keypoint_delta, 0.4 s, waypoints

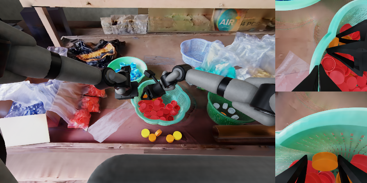R 41 535 475, -58 80 17, 71 39 60, 46. L -21 478 440, 32 83 45, 95 -30 -12, 1. Base. Camera 564, 0 72 69, 100 0 0

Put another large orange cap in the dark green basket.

R500501498511506509493495493 L501500501495501499504499498 B499500500
